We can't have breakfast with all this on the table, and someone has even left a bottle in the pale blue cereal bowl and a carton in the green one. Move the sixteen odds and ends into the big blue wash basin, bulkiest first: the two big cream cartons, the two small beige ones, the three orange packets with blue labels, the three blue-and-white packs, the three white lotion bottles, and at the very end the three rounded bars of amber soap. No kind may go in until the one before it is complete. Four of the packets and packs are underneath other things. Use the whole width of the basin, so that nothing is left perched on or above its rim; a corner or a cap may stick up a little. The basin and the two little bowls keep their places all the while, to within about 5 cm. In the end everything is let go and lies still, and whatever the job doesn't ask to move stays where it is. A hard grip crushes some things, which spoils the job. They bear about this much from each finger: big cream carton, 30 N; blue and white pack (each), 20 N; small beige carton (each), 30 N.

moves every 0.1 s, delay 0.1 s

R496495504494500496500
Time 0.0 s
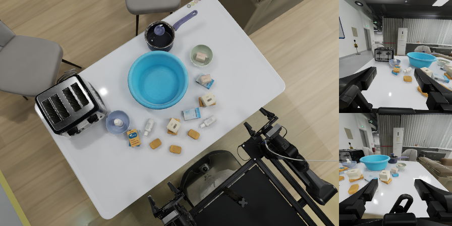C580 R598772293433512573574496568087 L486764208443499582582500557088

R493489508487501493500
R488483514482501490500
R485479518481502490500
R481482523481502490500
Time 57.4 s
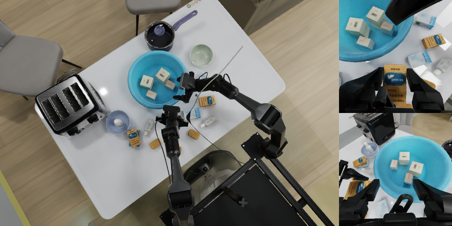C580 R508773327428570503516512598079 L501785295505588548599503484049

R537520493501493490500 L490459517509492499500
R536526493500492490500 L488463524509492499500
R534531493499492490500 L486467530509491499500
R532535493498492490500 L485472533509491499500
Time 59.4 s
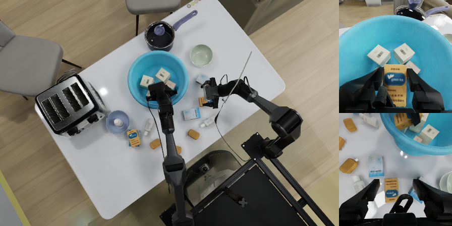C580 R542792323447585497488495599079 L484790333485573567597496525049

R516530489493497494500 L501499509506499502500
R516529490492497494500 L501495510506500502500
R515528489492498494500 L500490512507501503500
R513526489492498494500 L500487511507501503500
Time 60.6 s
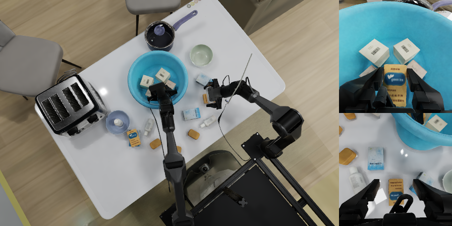C580 R547796323450587497484493598079 L484799335485572567596496527052

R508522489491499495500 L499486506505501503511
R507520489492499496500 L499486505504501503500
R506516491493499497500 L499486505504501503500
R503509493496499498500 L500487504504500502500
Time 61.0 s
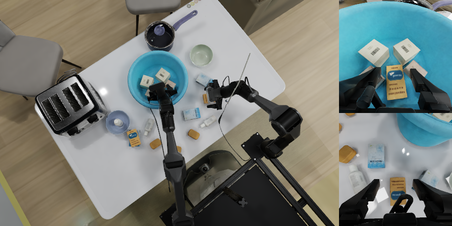C580 R548800322452588494483498599079 L484799336484572568596496527065

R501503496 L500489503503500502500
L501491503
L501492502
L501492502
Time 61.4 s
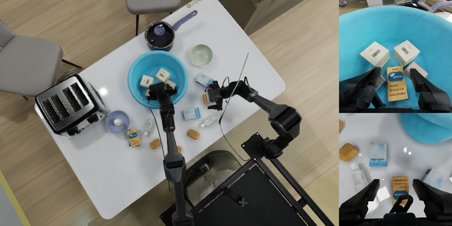C580 R549802321453588492483500599079 L484798336483570569597498526065

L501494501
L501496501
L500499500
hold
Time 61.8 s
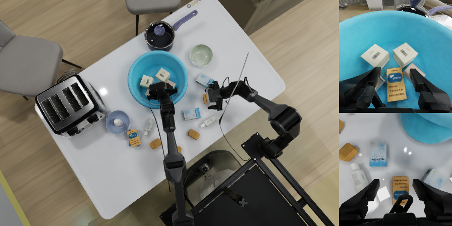C580 R549802321453588492483500599079 L484796337483569570597497526065

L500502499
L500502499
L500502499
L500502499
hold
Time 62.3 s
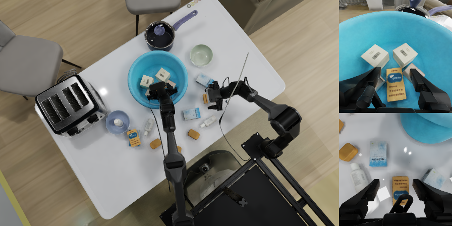C580 R549802321453588492483500599079 L484796337483569570597497526066

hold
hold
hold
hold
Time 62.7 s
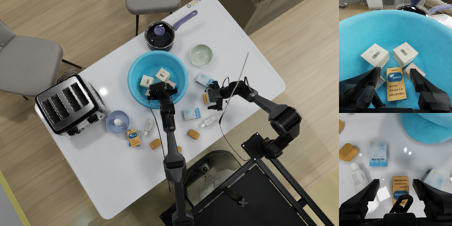C580 R549802321453588492483500599079 L484797337483570570597497526066

R507499507500500500495 L501490496
R515499514500499500495 L501481491
R514508515500499500492 L499471484499500500500
R509517515500499500494 L495464479498500500500
R503518510 L494472482
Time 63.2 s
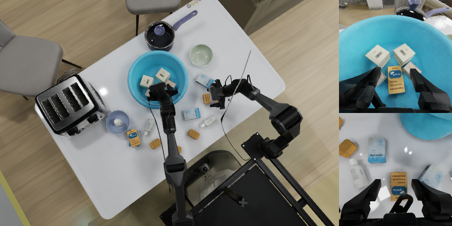C580 R553803323454588490482502598071 L485790333483570569597498526066

R499518508 L489478476496500500513
R497516507 L485485470493499499513
R497516506 L483488467492499498507
R498514504 L480491464492499498500
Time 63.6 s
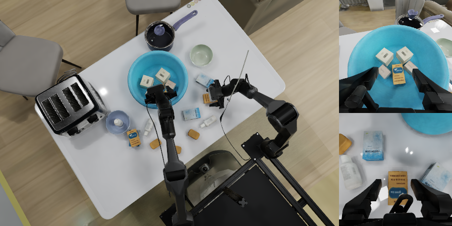C580 R552808325454588489482502598069 L482779327482571568596499526078

R498511502 L479495461491499498500
R498508501 L480500463491499497500
R499506501501500500495 L479507462491499497500
R500504501501500500495 L479513461490499496500
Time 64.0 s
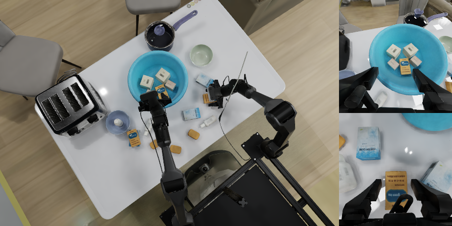C580 R552811325453588490483502598068 L476773315482575564596499528078

R500504501501499500494 L481516465491499496500
R500503501501499500492 L481521465491499496500
R500502501501499500492 L481525464490499496500
R500502501501500500492 L483526468491499496500
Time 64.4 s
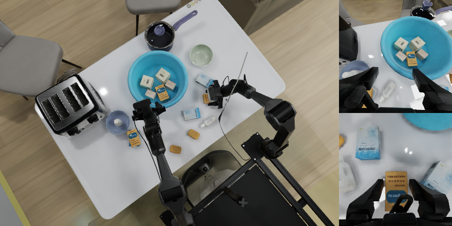C580 R552812325453588490482502598058 L469773304482579559595499530078

R500502501501500500492 L482528469491499496500
R500502501501500500492 L481531469491499496500
R500501501501500500492 L485529474492499496500
R500501500500500499492 L484531473492498496500
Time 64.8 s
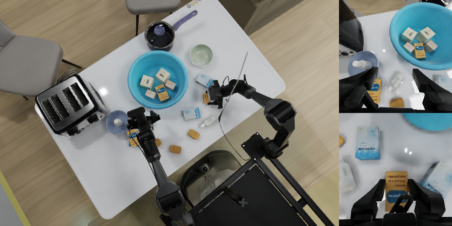C580 R552812325453588491482501598049 L463778293482583553595501531078

R500501500500500499492 L483533470492498495500
R500501500500500499495 L487530476493499495500
R500501500500500500506 L485531474493499495500
L484533471492499495500
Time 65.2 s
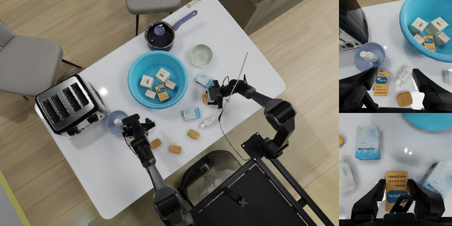C580 R552812325453588491482501598049 L457782285482586549594501533078

L490530477493499495500
R500491500501500500500 L490531477493498495500
R500480501 L490531476492498495500
R499470502502500501500 L491531476493499494500
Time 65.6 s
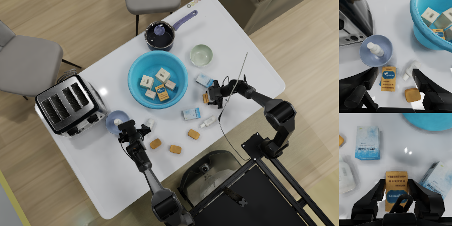C580 R552812325453588491483501598049 L452786278482587545594502534078

R497462503502500502500 L492529479493499494500
R496461502502500503500 L495526483494499494500
R497468502502500503500 L499523488495499494500
R494474502501501503500 L502522490495499494500
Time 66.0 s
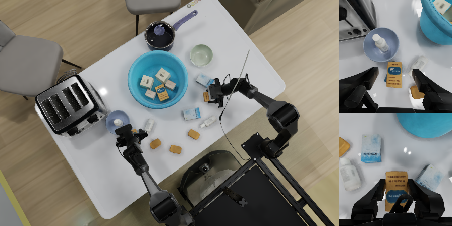C580 R551804326453588492483500599049 L448790273482589542594503535078

R492478504501501503500 L502521491495500494500
R491479505501501503500 L503521492495500494500
R492480505501501503500 L503521492495500494500
R492482504501501503500 L504521492495499494500
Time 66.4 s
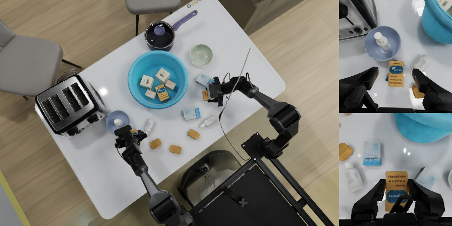C580 R550800327452587493484499599049 L447790272481589541594503535078

R492483504501502503500 L504521492495499494500
R492483504501502503500 L504521492495499494500
R493484504501501503500 L503521492496499494500
R495486503 L503520493496499494500
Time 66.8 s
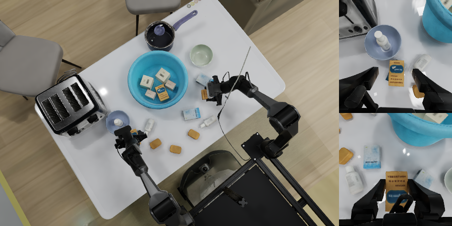C580 R548798328451587493485499599049 L447791271482589541594503535078

R497489502 L503520494496499494500
R498490502 L505519495496500494500
R498490502 L505519495496500494500
R498491502 L504518495496500494500
